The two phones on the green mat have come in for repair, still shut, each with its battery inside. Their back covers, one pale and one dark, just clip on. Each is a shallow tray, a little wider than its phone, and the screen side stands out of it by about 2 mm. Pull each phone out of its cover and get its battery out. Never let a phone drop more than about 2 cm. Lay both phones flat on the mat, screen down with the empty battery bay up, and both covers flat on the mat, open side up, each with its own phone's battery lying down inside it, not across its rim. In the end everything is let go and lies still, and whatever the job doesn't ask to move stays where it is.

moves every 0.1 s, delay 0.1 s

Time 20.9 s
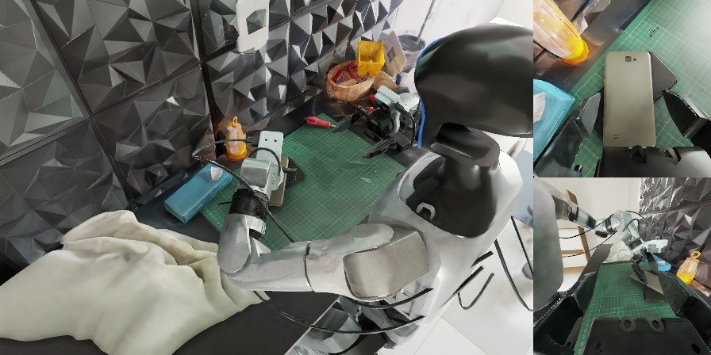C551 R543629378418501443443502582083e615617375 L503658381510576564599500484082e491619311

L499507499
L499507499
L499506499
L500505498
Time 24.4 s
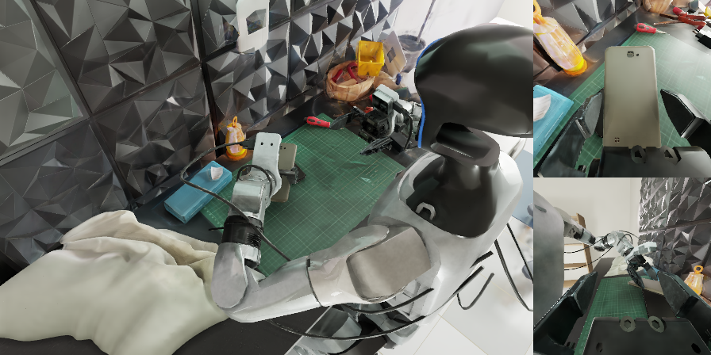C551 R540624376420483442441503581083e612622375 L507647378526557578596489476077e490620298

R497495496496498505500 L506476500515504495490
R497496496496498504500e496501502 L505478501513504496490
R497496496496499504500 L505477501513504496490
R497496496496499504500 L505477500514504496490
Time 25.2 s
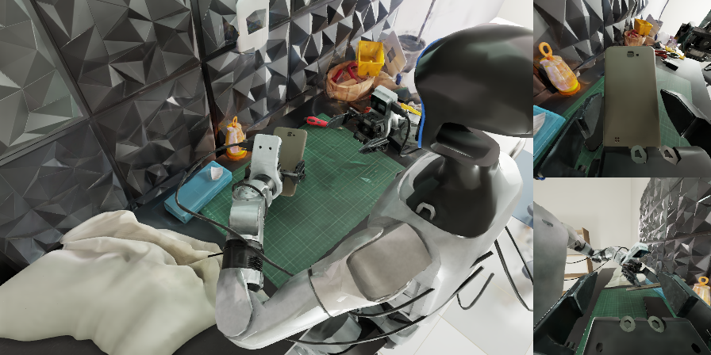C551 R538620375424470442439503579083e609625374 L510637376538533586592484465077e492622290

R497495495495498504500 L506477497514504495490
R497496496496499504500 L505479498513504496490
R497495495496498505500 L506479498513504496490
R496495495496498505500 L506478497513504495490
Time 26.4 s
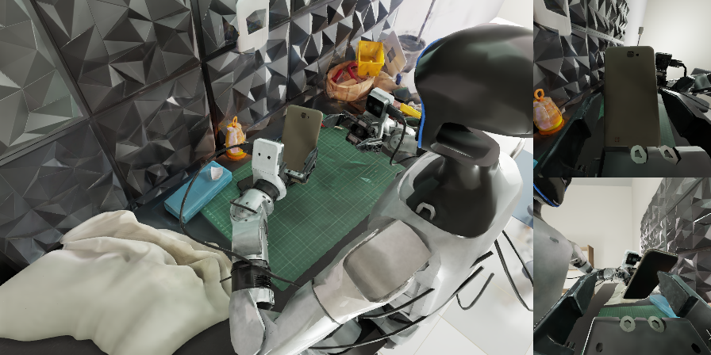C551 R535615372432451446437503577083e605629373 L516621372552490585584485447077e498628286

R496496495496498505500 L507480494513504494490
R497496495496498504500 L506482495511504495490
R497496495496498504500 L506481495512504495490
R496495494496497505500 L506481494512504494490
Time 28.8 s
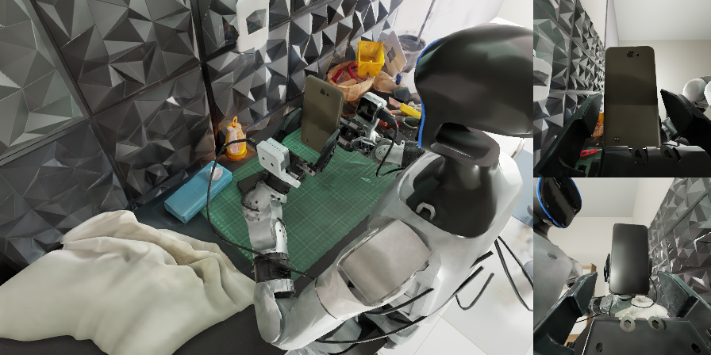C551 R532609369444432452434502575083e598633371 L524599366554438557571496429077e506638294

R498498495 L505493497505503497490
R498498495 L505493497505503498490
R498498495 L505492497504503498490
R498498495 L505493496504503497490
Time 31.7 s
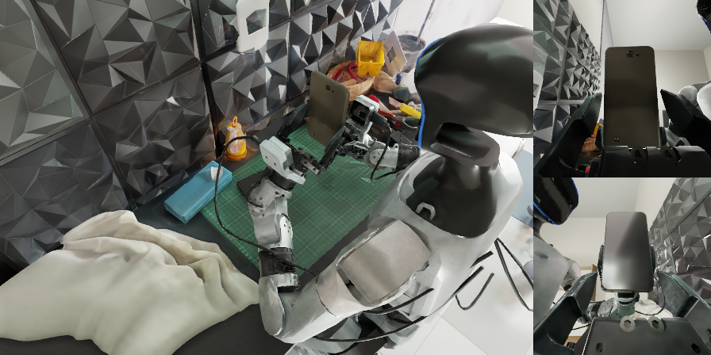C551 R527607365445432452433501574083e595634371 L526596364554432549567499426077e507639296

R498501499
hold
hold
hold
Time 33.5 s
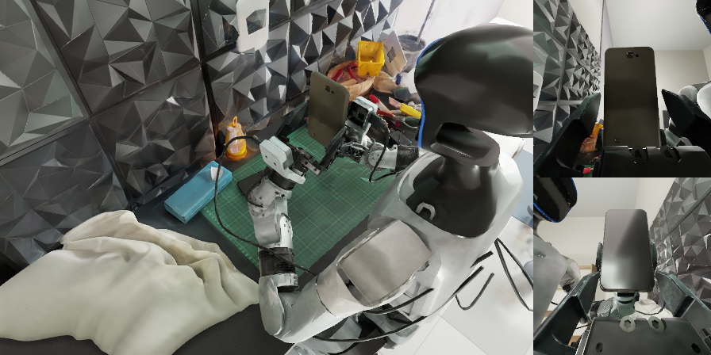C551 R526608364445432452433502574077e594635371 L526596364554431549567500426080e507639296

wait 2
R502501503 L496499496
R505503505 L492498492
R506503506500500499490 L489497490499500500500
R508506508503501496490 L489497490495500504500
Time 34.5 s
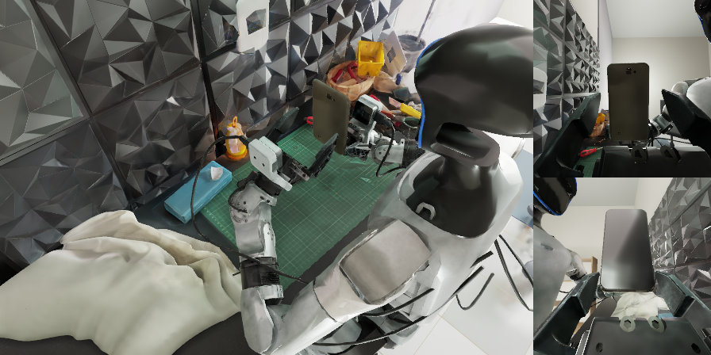C551 R529612367440440447433501574077e598632373 L521595360561444555567500426081e501632289

R508510507506501493490 L490496492491500509500
R508510506506501493490 L491499493491500509500
R508511506507501493490 L492502492490500510500
R508511506507501493490 L493503493491500510500
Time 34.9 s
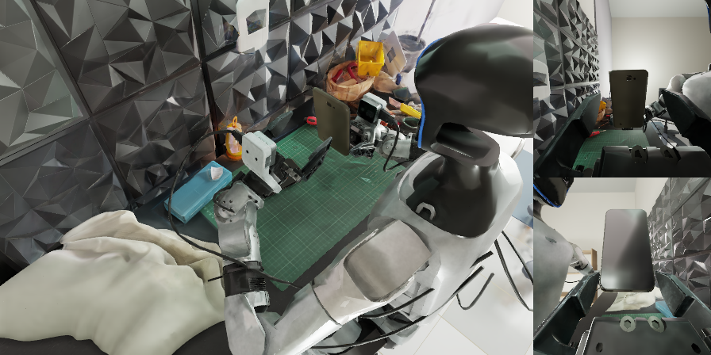C551 R532615368435450443433502574077e602629374 L518596357568459561567499426081e496625284

R507511506507501493490 L497505496492500510500
R508513507507501492490 L499508499491500511500
R507511506506501493490 L500509500491499510500
R508511507507501493490 L501510502490499511500
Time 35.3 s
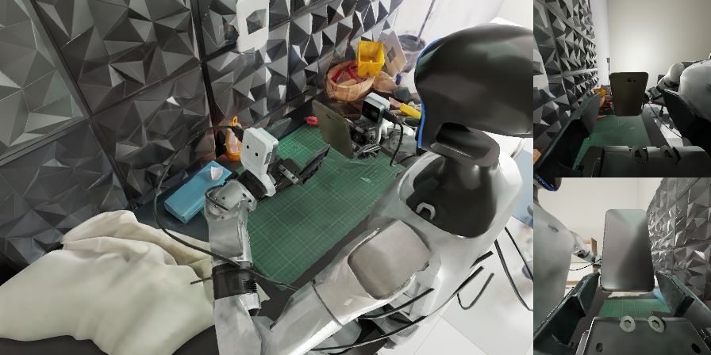C551 R535620370431462439433502574077e605626376 L519599356573478564566499425081e493618281

R509512507508501492490 L502511503490499512500
R508512507507501492490 L501510504491498511500
R507512507507501492490 L502512504490498511500
R508513508507502492490 L502512505489498512500
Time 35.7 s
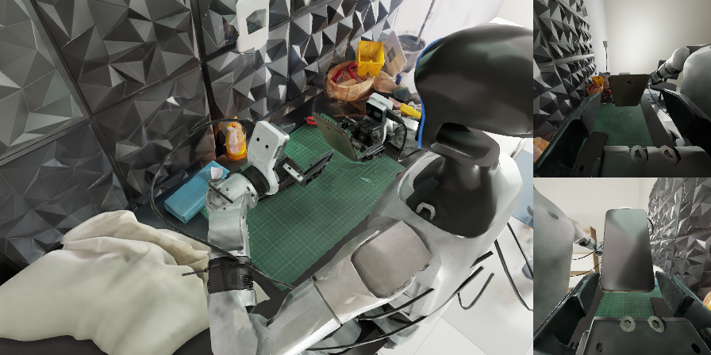C551 R537624371428474436433502574077e608623377 L521603357576495565565500424081e491613281

R508511508507502493490 L501511505490499511500
R508511507507502493490e506487505 L501512505489498511500
R509512508508501492490 L501513505488498511500
R508511507506501493490 L501512504489498510500
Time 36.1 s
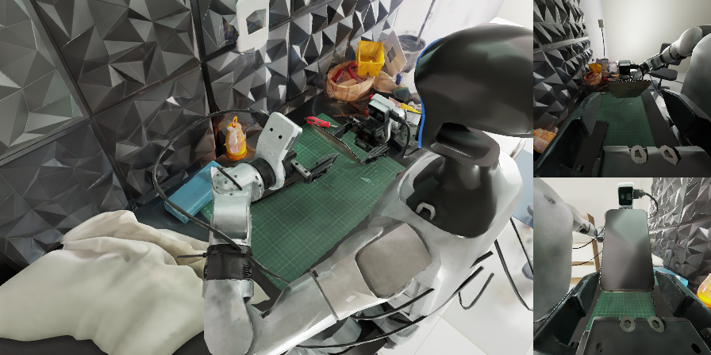C551 R541629372426488434433502574077e610620378 L523606358576514564564501424081e489609283

R507511507506502494490 L500512505489498510500
R508512508508502493490 L500513506488497512500
R508512508507502493490 L499512505489497511500
R508512508507502493490 L500513505489497510500
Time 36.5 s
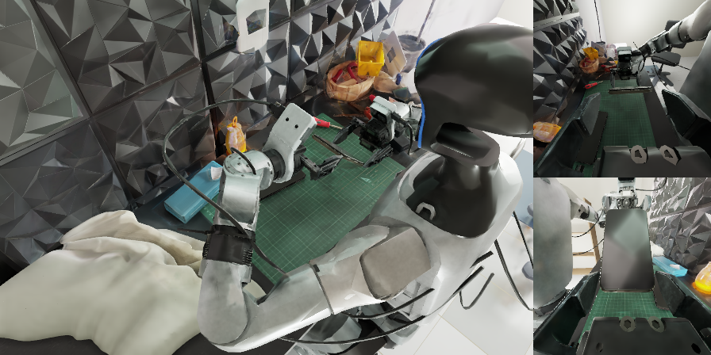C551 R543632373425497434433502575077e611617379 L525609359573530561564501423081e487605287

R508513508508502492490 L501513505488498510500
R508512508508501492490 L500511505490498509500
R508512508507501492490 L500512504489497509500
R509513508508502492490 L501512505488497510500
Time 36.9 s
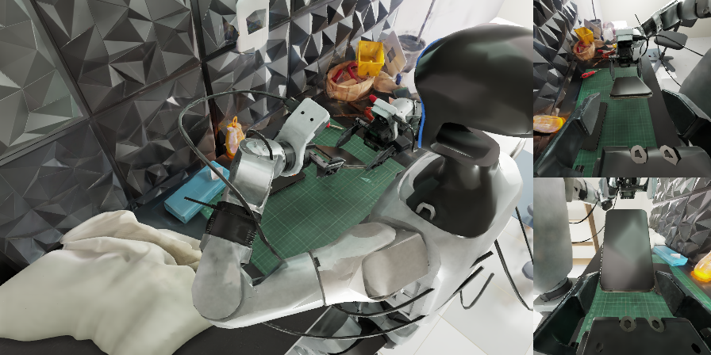C551 R545637375426511434433502575077e613614379 L527614360567549556564501423081e485601294

R508511508507502493490 L501510505489498510500
R509512508507502492490 L500512504488497510500
R509512508508502492490 L499512505488496510500
R509512508507502492490 L499509505489497509500
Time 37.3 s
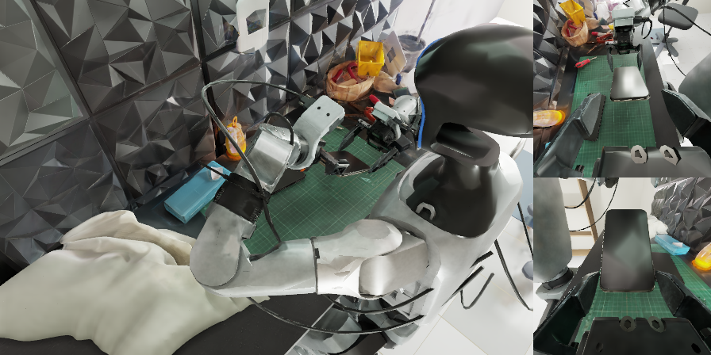C551 R548641377427524436434501575077e614612380 L530618361558565548562502422081e485596303

R508512507507501492490 L499510505489497509500
R509513508508501492490 L499510506489496510500
R509511508507501492490 L499509506490496509500
R507508507505502494490 L500509506493496505500
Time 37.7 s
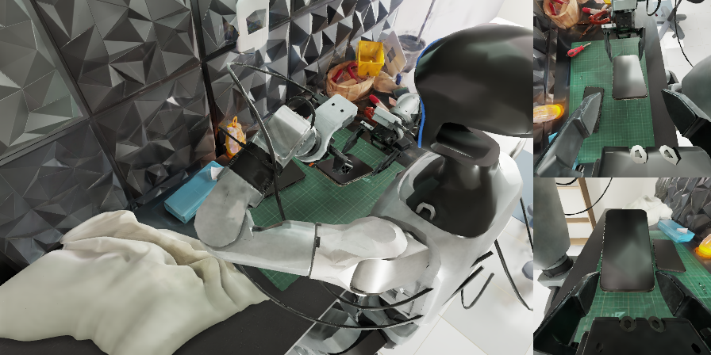C551 R551646378430535438434501575077e614610380 L531622362548578539562501421081e486592311

R505506506504502495490 L502510507497496502500e503494507
R505506506504502496490 L504509509499497500500e502495505
R505506506504501496490 L506509510
R505506506504501496490 L506509511500498499500
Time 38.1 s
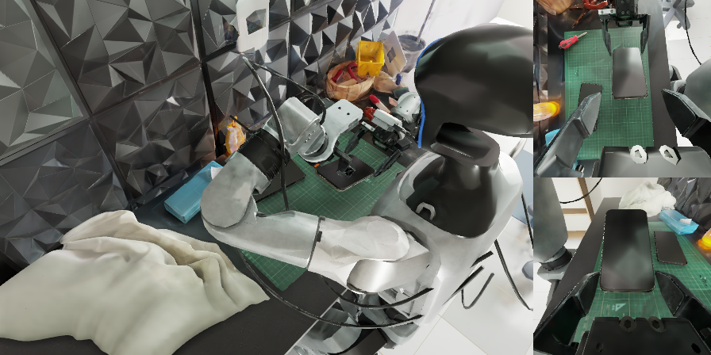C551 R552648378431541440434501575077e615608380 L533626363545581537563500422081e488591315

R505506506504502496490 L506508511500498500500
R504504506504502497490 L504507510
R504503505503502497490 L504507509500497499500
R505504505503501496490 L505508510500497498500
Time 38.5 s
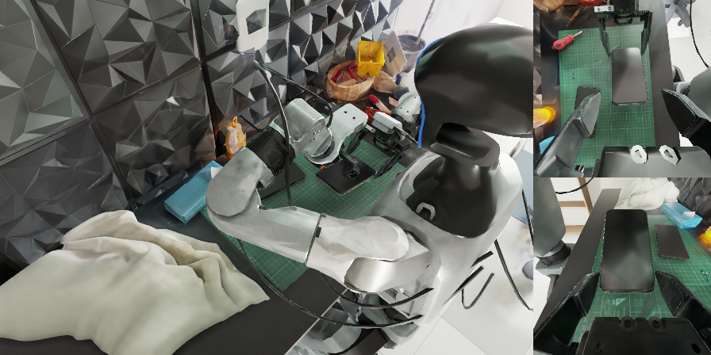C551 R553650379433546441434500575077e615608380 L536631366544582536562500422081e489593320

R505505506503501496490 L507509510501497498500
R505505506503502496490 L506509511501497499500
R504504507504502497490 L506508511501497499500
R504504507504502496490 L506509511
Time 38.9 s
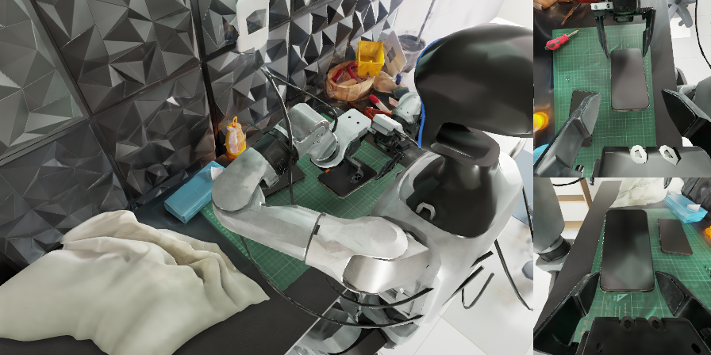C551 R554651380435550443434501576077e615607380 L540635367545582536562500422081e490596323

R505505505503501496490 L506509512501497499500
R505504505503502497490 L504507511501497499500
R504504506503502497490 L503507512502497499500
R504504506503501497490 L503508512502497499500
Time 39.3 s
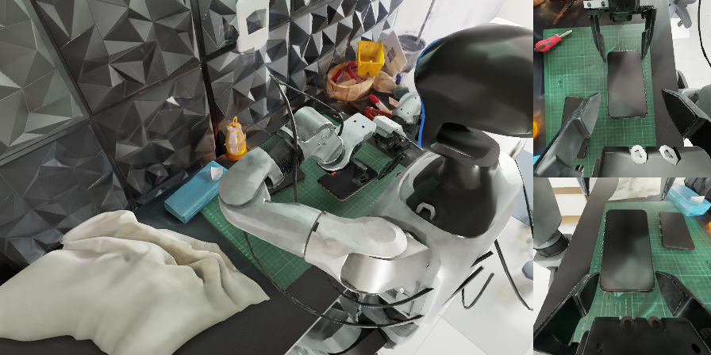C551 R555653380436554445435501576077e615606380 L543639369545582535562499422081e492599326

R504505506504501496490 L505509513502498499500
R504504506504502496490 L504509513502497500500
R505504506504502496490 L504510513502497500500
R505504506503501497490 L504510512501497500500
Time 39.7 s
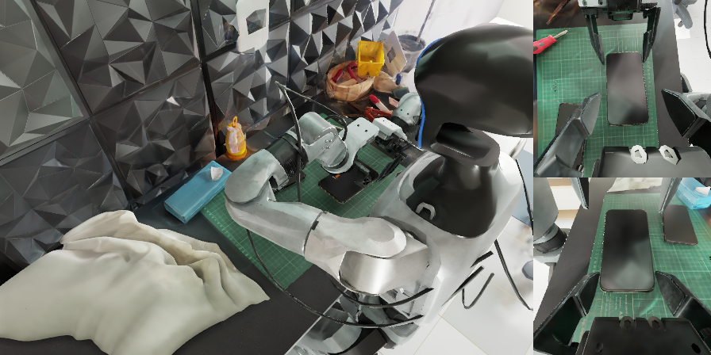C551 R556655381438558446435501576077e615605380 L546643371546582535562499422081e494602328

R505505506503501496490 L504509512501497500500
R504505506503502497490 L503508512502497500500
R504505506503502497490 L502508511502497500500
R503504506504502497490 L502507510
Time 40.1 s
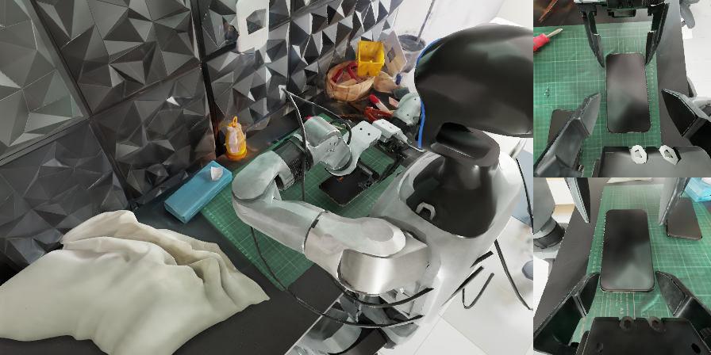C551 R557657381440561448435500576077e615605381 L548648373545582535563499422081e496605330

R504505505503501496490 L501506510
R504504505503501497490 L500505510
R503504505503501497490 L500505509
R503503505503502498490 L501504509
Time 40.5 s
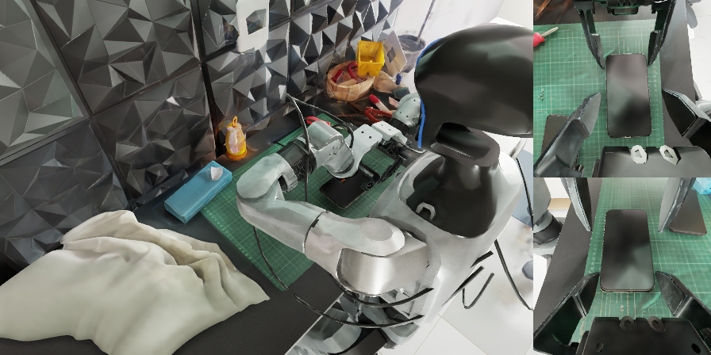C551 R558658381443565450434500576077e615605381 L550651374544582536563499423081e498607331

R503503505502502498490 L501503508
R503502505502502498490 L500503508
R503502505502501498490 L500502507
R503502505502501498490 L500502508
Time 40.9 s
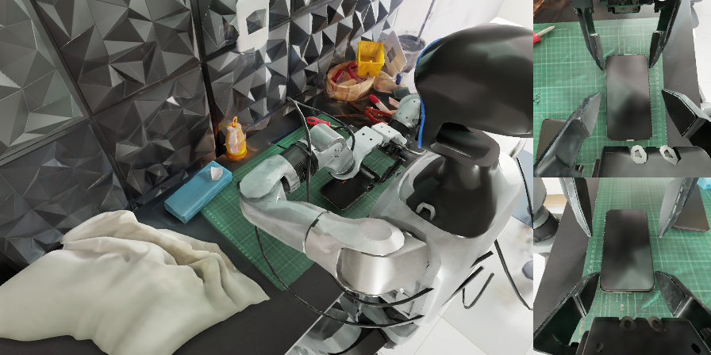C551 R558659382443566451435500576077e615605381 L550653375544582536564500423081e499608332

R503502505502501498490 L500501507
R502502505 L499502507
R501502505 L499502506
R501502505 L498502505
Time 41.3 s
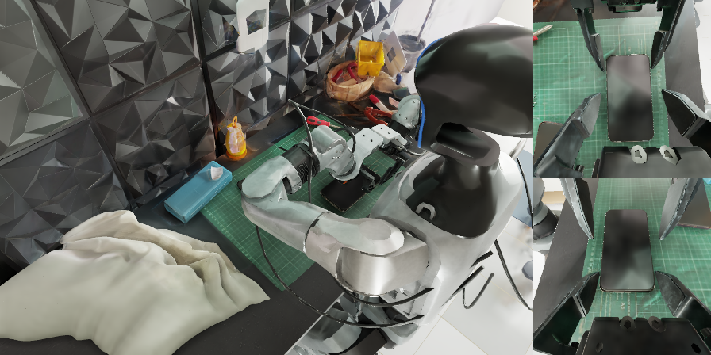C551 R558660382445568451434501575077e615605381 L551655376544582536564500423081e499609332

R501503505 L499501505
R502503505 L499502505
R501502504 L499502505
R501502504 L499502505
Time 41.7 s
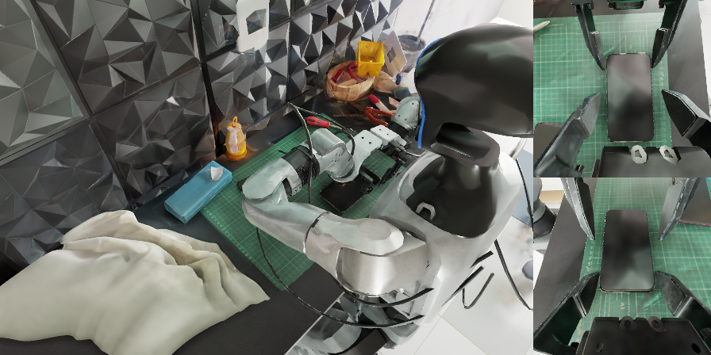C551 R558661382445568452435501576077e615606381 L551657376544582536564500423081e499610332

R501502504 L499502506
R501501504 L498501506
R501500504 L498499505
R501500504 L499498505
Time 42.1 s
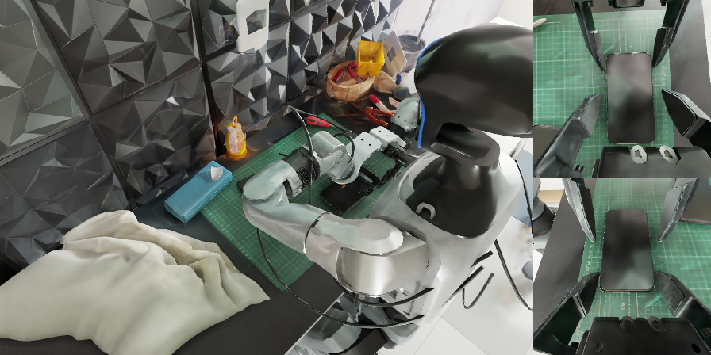C551 R559662382445568452435501576077e615606381 L551658376544582536564500423081e500611332

R501500504 L499498505
R501499504 L498498505
R501499503 L498497505
R500499503 L499497504
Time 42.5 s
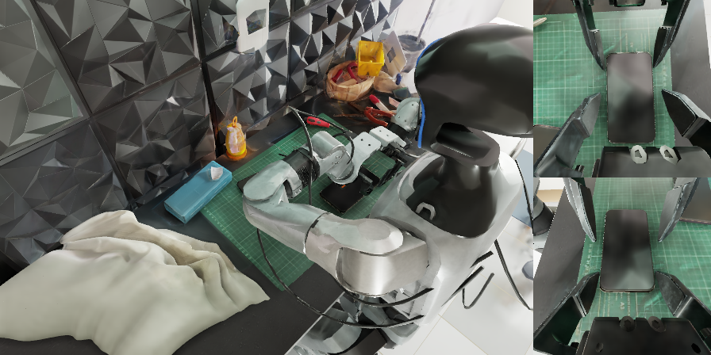C551 R559662382445568452435501576077e615606381 L551658376544582537564500423081e500611332

R500499503 L500497503
L500498502
L499499501
hold
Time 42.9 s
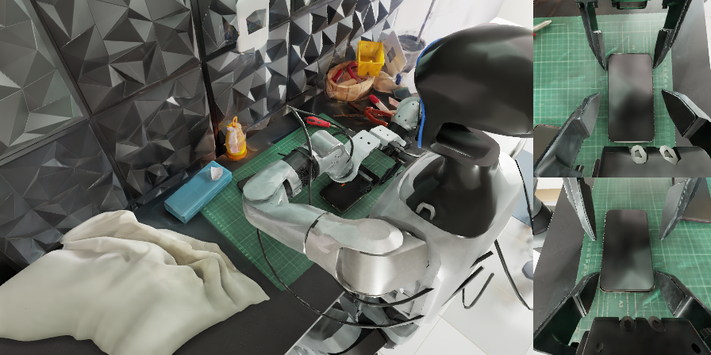C551 R559662383444568453435500576077e615606381 L551657377544582538565500424081e500611332

hold
hold
hold
R500500500500500500514
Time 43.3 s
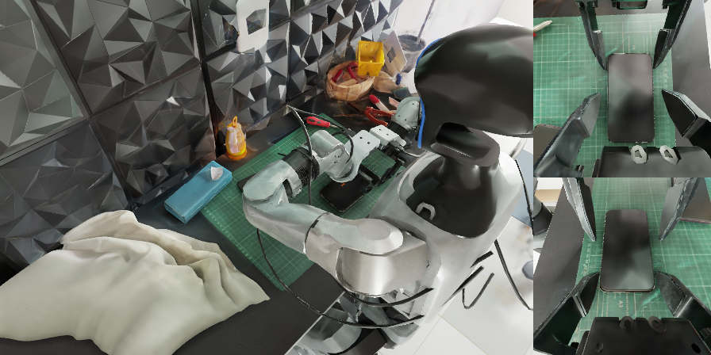C551 R559662383444568453435500576077e615606381 L551657377544581538565500424081e500611332

R500500500500500500506
hold
hold
hold
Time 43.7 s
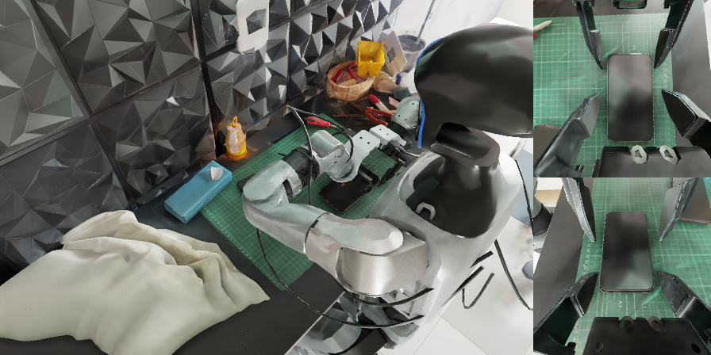C551 R558662383444568453435500576082e615606381 L551657377544581538565500424081e500611332

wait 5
R501501500501500499500 L500502499
R501501500501500498500 L499503498
R501501500502500497500 L499504498500500499500
R501501501502500496500 L498505497
R500501501502500497500 L498505497
L499505498
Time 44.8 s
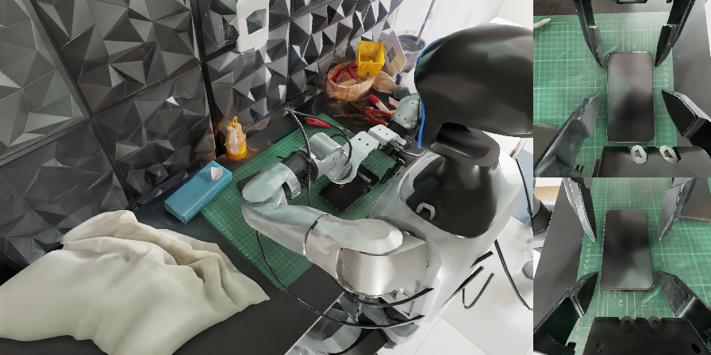C551 R559662383446570454436501577082e615605381 L550658377545581538565500424081e499612331

L500505498
L499506499
L499506499
L499507499
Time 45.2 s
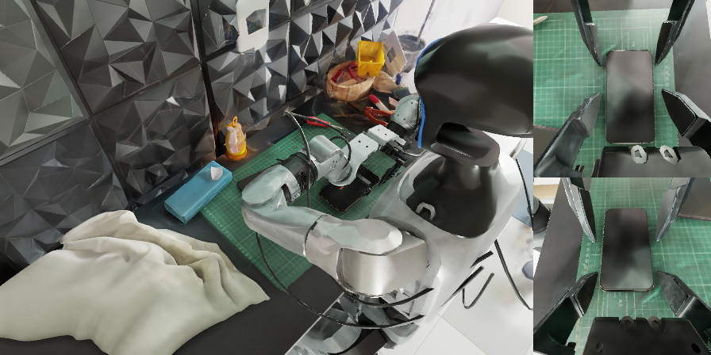C551 R559662383447571454436501577082e615605381 L550659377545581538565500424081e499612331

L499505499
L499505499
L500505499
L500504499
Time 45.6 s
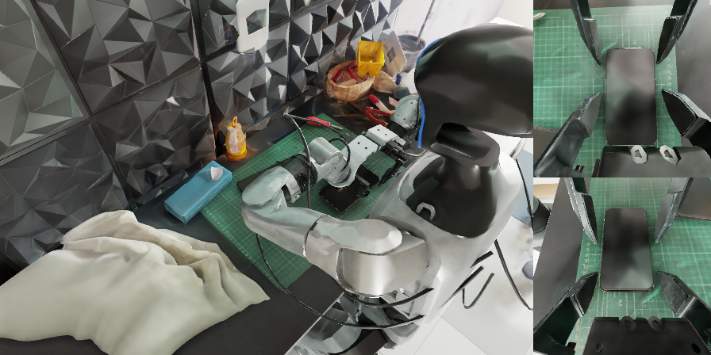C551 R559662383447571454436501577082e615605381 L550660377545581538565500424081e499613330

L500503499
L500502499
L500502499
L500502498
L500502499
hold
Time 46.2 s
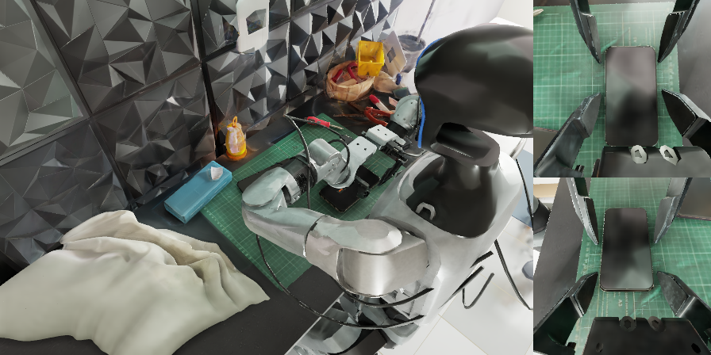C551 R559662383447571454436501577082e615605381 L550661376545581538565500424081e499613330

hold
hold
hold
R500500500500500500482 L500500500499499500480
R500500500500500500482 L500500500499499500480
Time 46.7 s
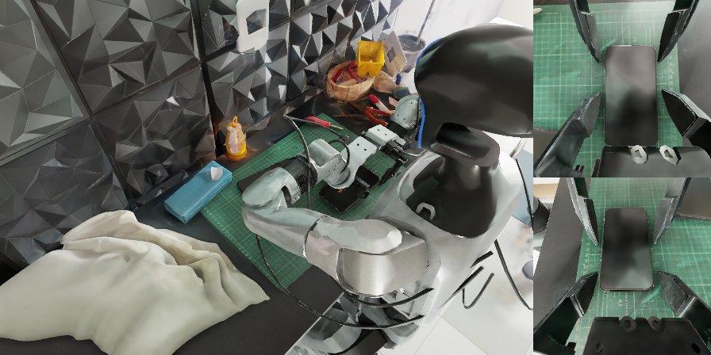C551 R559662383447571454436501577078e615605381 L550661376545581538565500424074e499613330

R500500500500500500487 L500500499499499500488
R500500500500500500488 L499500500500499500488
R500500500500500500488 L499500500500500500488
hold
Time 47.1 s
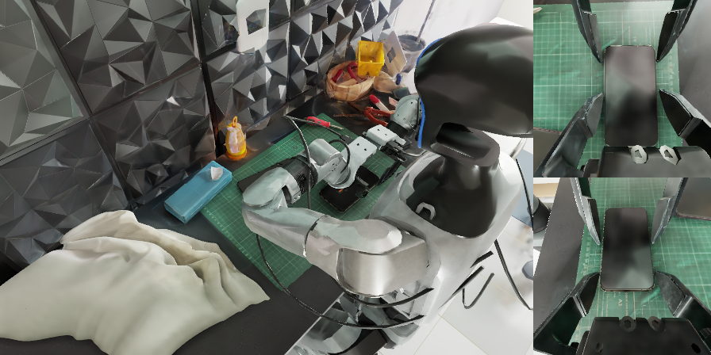C551 R559662383447571454436501576077e615605381 L550661376544581538565499424074e499613330

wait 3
L500498500
L500496500
L500493500
L500491500
L500488501
L501487501
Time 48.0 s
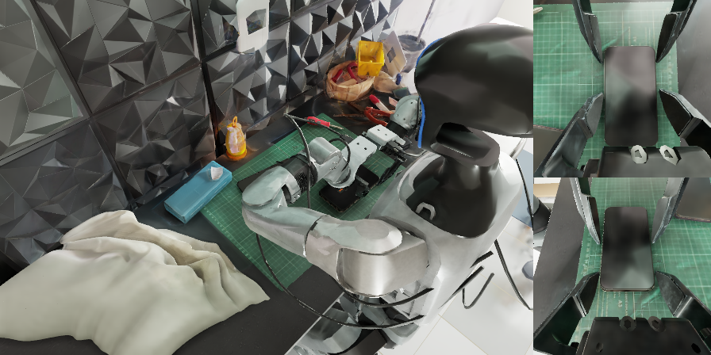C551 R559662383447571454435501576077e615605381 L550660376544582537565499424074e499613330

L500490501
L500494501
L500496501
L501496501
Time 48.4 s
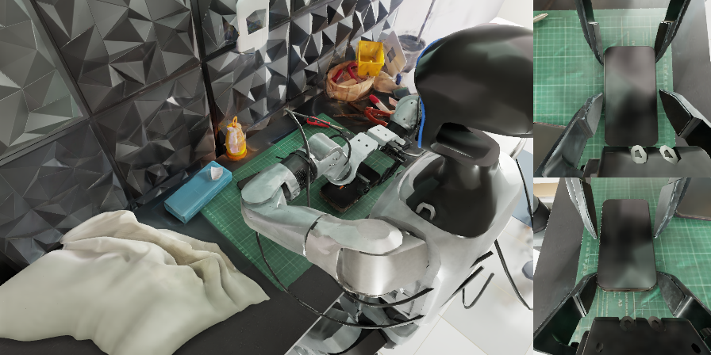C551 R559662383447571454435501576077e615605381 L550658376544582537565499424074e499612331

L501496502
L501497502
L501497501
L501498501
hold
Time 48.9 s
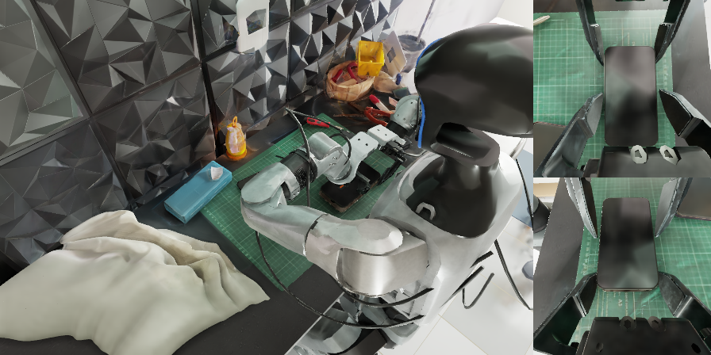C551 R559662383447571454435501576077e615605381 L550657376545581537565499424074e499611331

hold
hold
R500500500500500500514
R500500500500500500506
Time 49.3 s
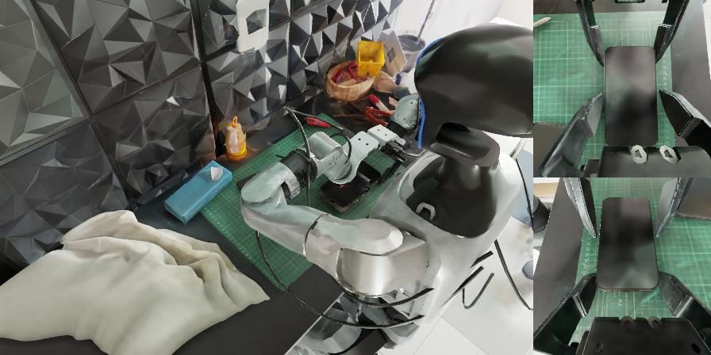C551 R559662383447571454435501576078e615605381 L550657376545581537565499424074e499611331

hold
hold
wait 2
R502493502 L498492499
R504485504 L496484497501500499490
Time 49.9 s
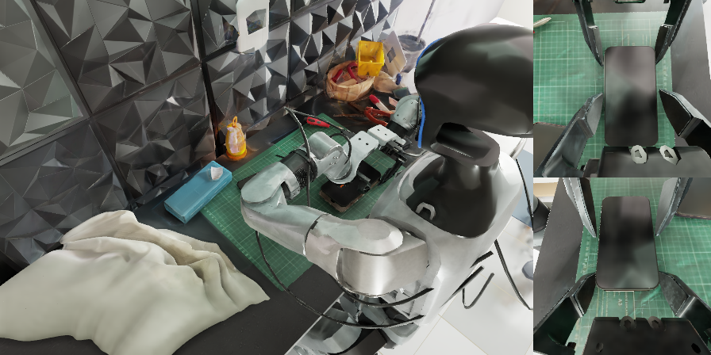C551 R559662384447572455436501577082e615604381 L550657377544581538565500424074e498611330

R499476501494500507500 L495478494506500493490
R492471496488500514500 L493476492510500487490
R485470494485501518500 L493474492514500484490
R482471493485501518500 L494472494517501483490
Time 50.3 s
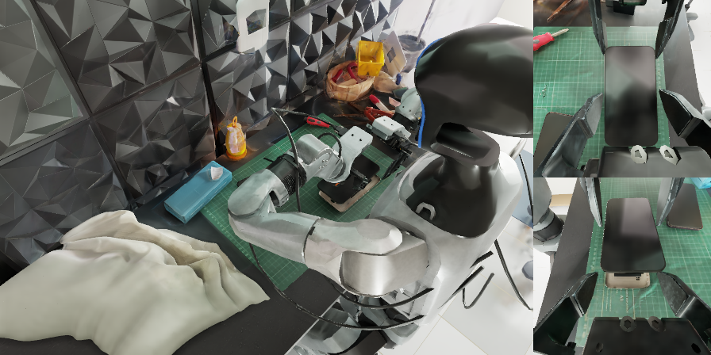C551 R559654383441562448435502576082e616603381 L546649374553572546567498426074e493611322

R480472491485500518500 L494471494517502483490
R480473491485500518500 L493471494518502484490
R479473491486500518500 L493471493518502484490
R480473491486501518500 L492471492517501484490
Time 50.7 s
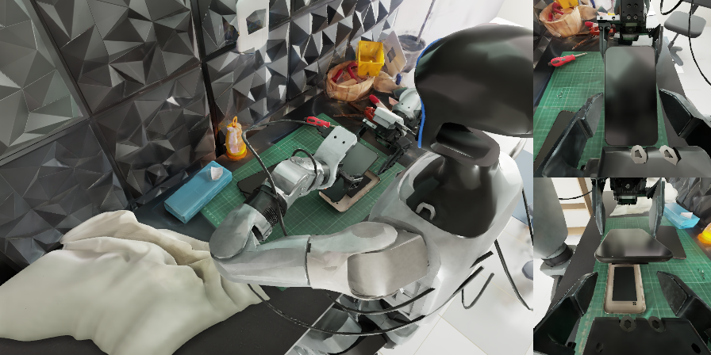C551 R552646379431538439435502576082e615608380 L542641372565550557567498426074e489613308

R480473490485501517500 L491471493517501484490
R479473490485500518500 L490470492518501483490
R479473490485500518500 L489471492518501483490
R480474491485500517500 L487472492517501484490
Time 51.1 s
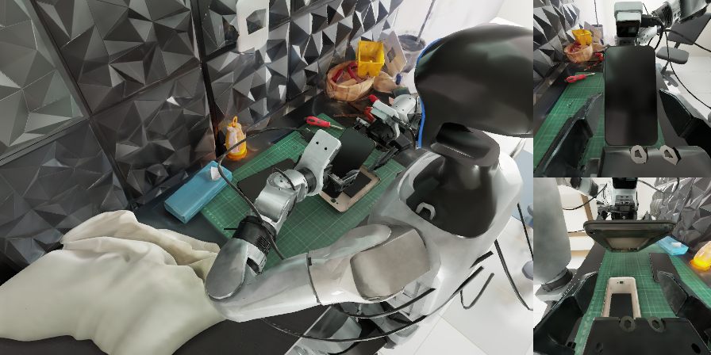C551 R545638375425513435434502575082e612614380 L538631370573523565567497426074e489617296

R481474491485500517500 L487472492517501484490
R481474490485500517500 L486473491517500484490
R482474490485500517500 L486474491516499484490
R482474489485500517500 L486473490516499483490
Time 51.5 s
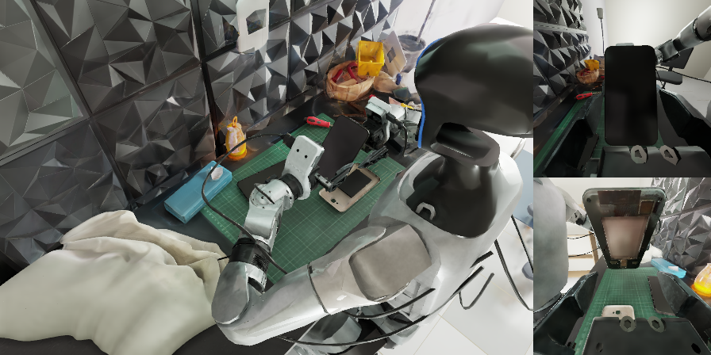C551 R539631373425490435434502575082e609620379 L534624368575499567567500425074e491620291

R482474489485500517500 L486473490516500482490
R483474488485500517500 L486473490516500482490
R483474488485499517500 L485474490515500482490
R484473488485499517500 L485475489515500482490
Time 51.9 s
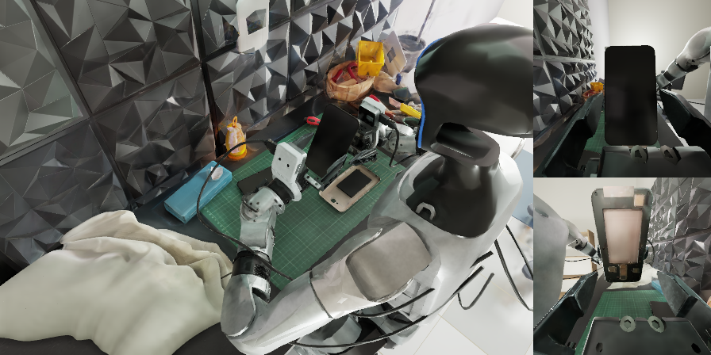C551 R532622369430461440434502575082e603627376 L529613365570468563567500426074e494625289

R487476489490499512500 L486478490513500484490
R490480490495500507500 L487480491512500485490
R494486492498499504500 L492488494507500491490
R497492494499498503500 L496496496503500495490
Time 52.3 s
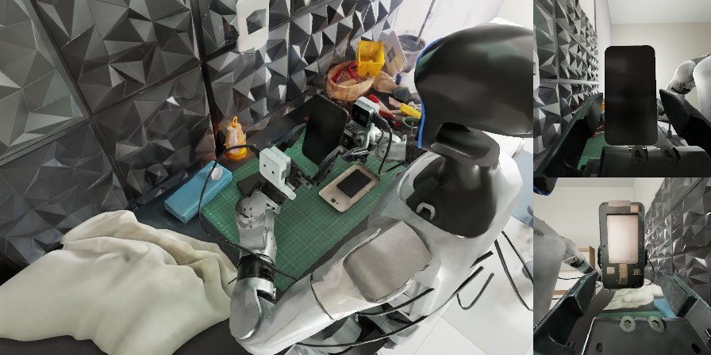C551 R527615366434450445435502576082e599630375 L524605363563447557567501426074e496628290

R499496496 L500501498
R499497496 L501502498
R499497496 L501502498
R499497496 L501502498
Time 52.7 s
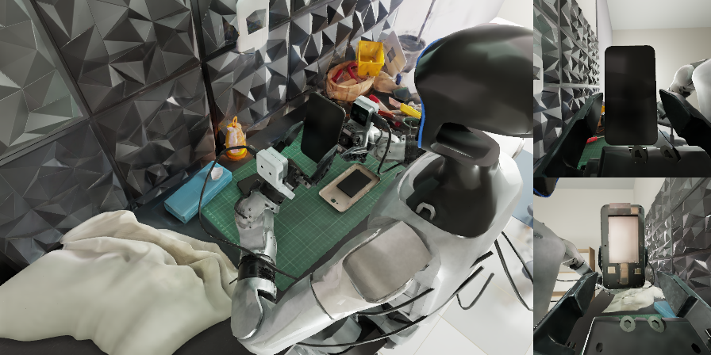C551 R527615366435449444434502575082e599630375 L524605362562447557568501426074e497629290

R500498497
R500499498 L502501499
hold
hold
